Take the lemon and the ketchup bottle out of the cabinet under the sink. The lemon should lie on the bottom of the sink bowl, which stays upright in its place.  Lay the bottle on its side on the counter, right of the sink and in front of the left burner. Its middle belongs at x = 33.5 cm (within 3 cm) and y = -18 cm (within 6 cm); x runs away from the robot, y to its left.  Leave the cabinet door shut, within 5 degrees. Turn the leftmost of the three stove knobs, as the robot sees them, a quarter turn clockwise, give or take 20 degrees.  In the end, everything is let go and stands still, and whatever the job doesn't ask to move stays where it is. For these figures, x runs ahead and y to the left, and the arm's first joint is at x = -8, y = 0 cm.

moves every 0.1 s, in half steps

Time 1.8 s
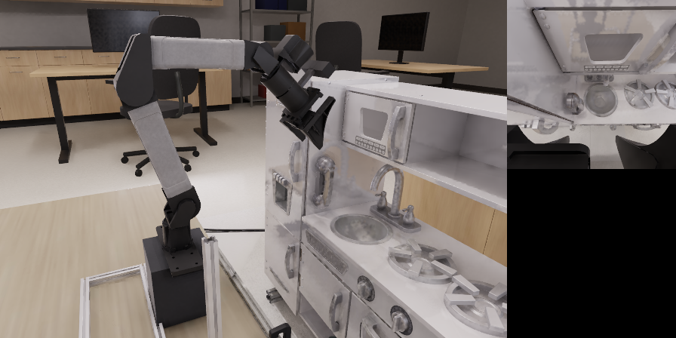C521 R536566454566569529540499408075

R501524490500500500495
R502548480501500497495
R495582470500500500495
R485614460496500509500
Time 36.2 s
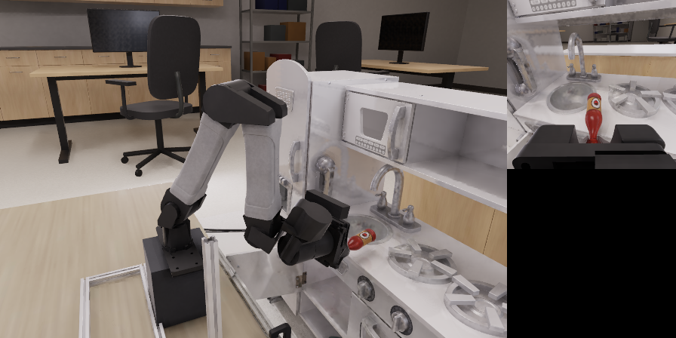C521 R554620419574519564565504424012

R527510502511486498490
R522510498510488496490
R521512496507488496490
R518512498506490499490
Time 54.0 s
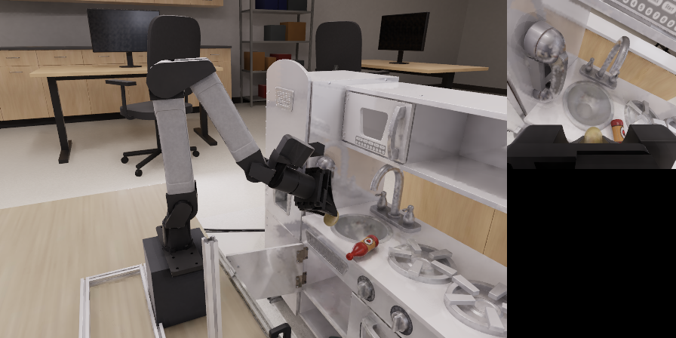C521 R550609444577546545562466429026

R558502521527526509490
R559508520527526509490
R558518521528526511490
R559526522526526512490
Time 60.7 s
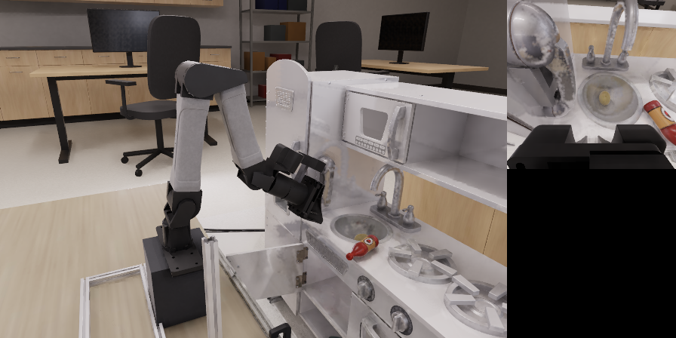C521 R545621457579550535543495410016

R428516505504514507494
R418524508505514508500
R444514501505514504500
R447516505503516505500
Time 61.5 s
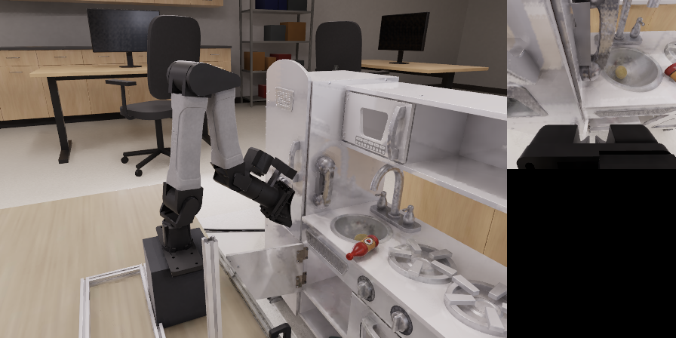C521 R526629465577557530537499407009

R441544508497518518492
R432550523497518521500
R459530521501516513500
R472522531505520511500
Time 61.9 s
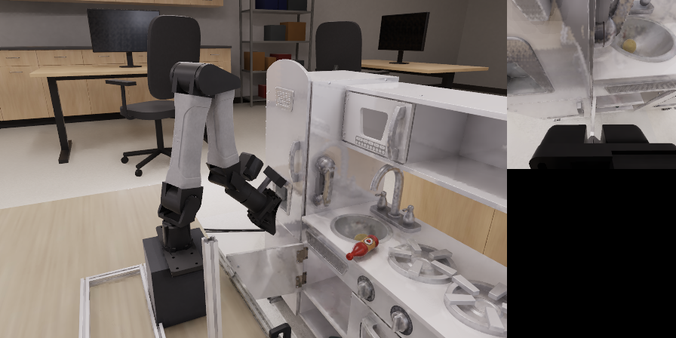C521 R515638468570568522532498405000

R469530538502520518500
R467530537502518518500
R473540533507516515500
R481552530507516512500
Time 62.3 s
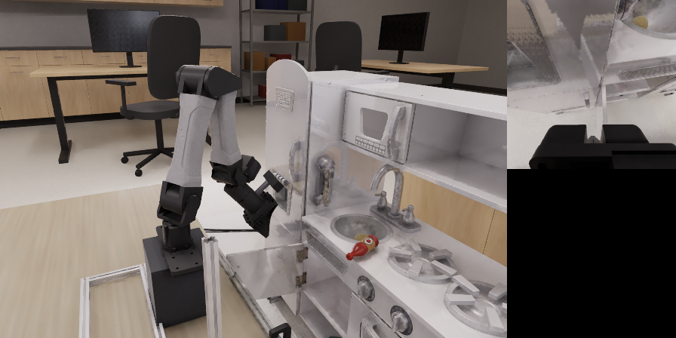C521 R510643473565574517526499403000

R482568516504510510500
R486570511505508504500
R495556477503506501500
R502546447
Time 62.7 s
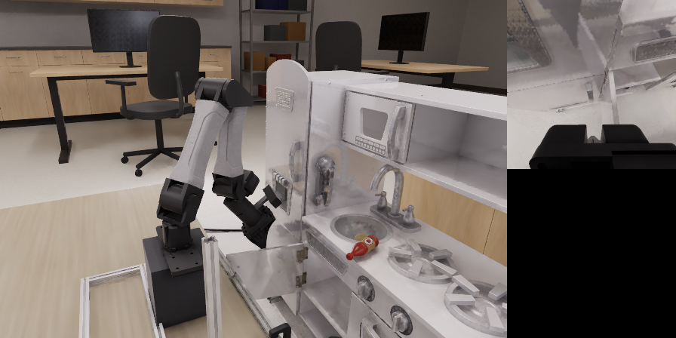C521 R509656475564575516522503402000

R508526418
R504522392492502505500
R495516409490496506500
R499514411489494509500
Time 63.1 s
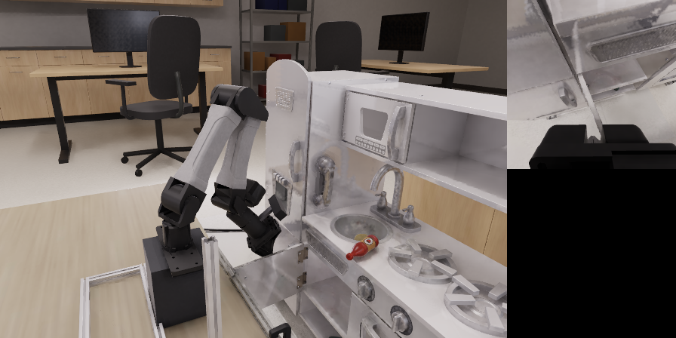C521 R513658463566574513516504401000

R508508418491492508500
R510504433493492507500
R513506433492490503500
R522504437494490499500
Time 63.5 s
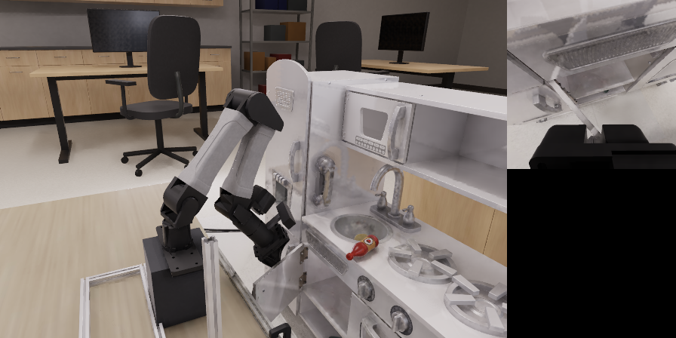C521 R519658453567573512514503401000

R521504442494492499500
R527502445493488497500
R538500451496484490500
R533500463497484492500
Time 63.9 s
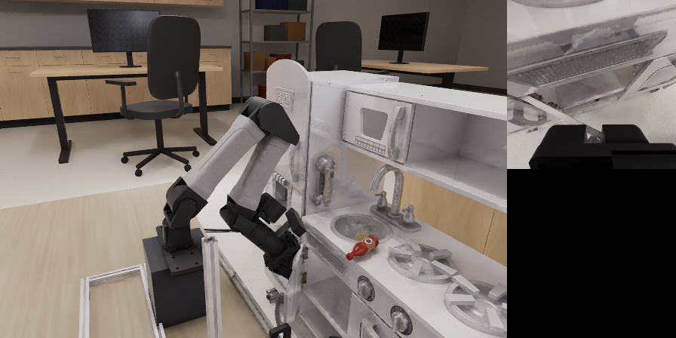C521 R526659443571570511513502401000

R544500468495478489500
R558496480499470487500
R550496486500472488500
R551494494501470483500
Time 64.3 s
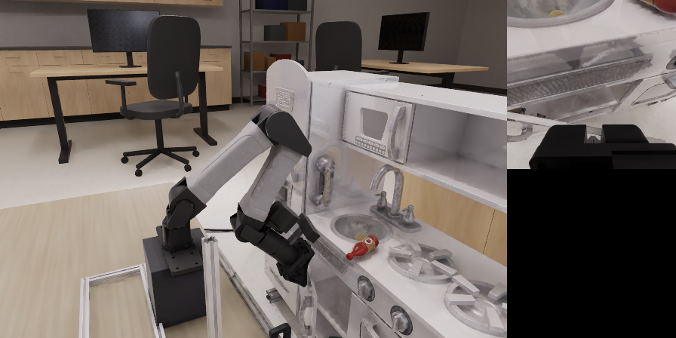C521 R536659438575565515519501402000

R546494502501468483500
R539498502500470486500
R536494506503474486500
R531492509503476486500
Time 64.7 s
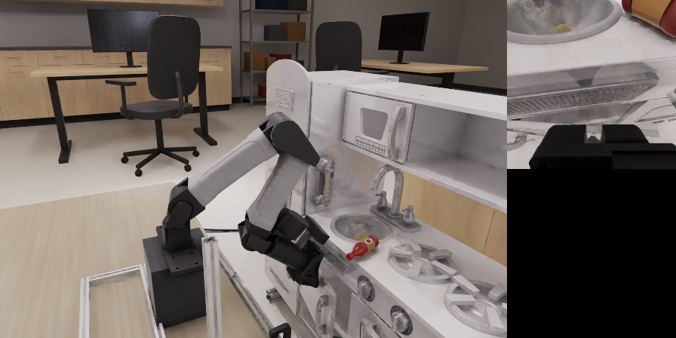C521 R544659438577558524530501404000

R527494509503480489500
R521494508501482490500
R518494506502484492500
R509494504501488494500
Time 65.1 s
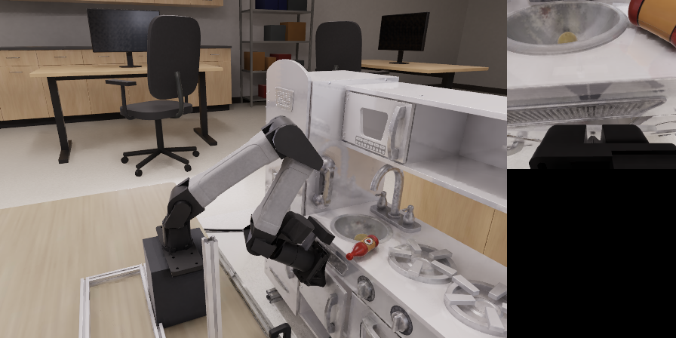C521 R548659439578555530535501407000

R509494504501490494500
R509494504500490493500
R514494503502490492500
R513494502502490492500
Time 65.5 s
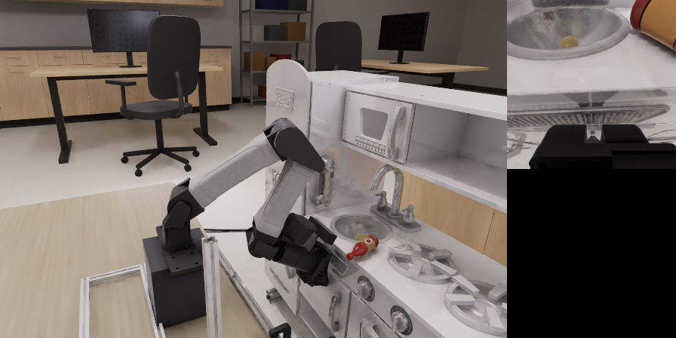C521 R550659439579552533538501408000

R508494502501492494500
R501494502501494497500
R501494502500494496500
R501494502500494496500
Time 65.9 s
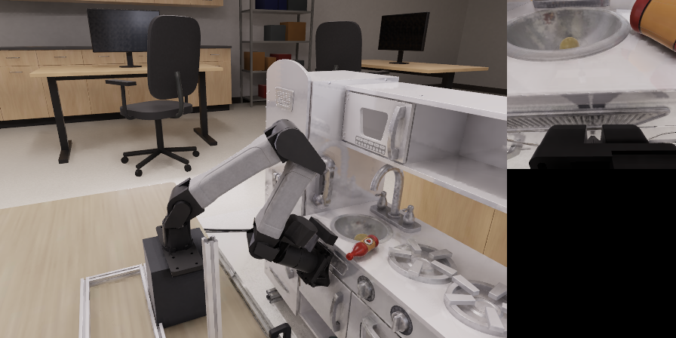C521 R550659439579551534539501408000

R501494502501494497500
R501494502
R501494502
R503494501
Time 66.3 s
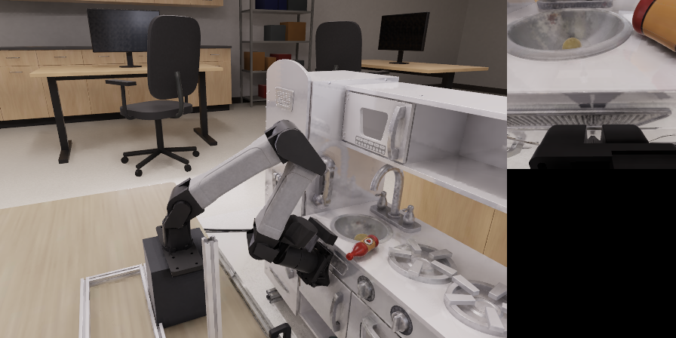C521 R550659440578551536541501409000

R502496499
R502496499
R502496499
R502496499
R502496499
R502496499
R502496499
R502496499
R502496499
R502496499
hold
R502496499
R502496499
R502496499
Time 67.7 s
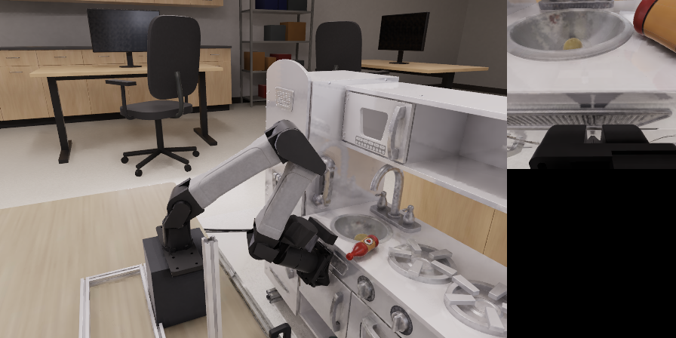C521 R550659440578551536542501409000

hold
hold
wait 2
R499494487500500500514
R493490474498498501509
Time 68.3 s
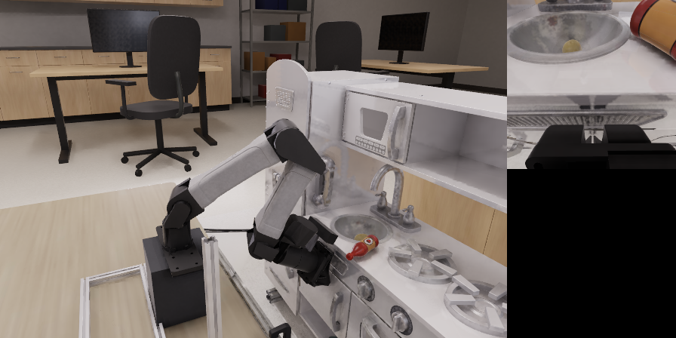C521 R551657438579550535540501409008

R491478451501494497516
R482476441501488494505
R477482448502486496507
R480480453505480492505
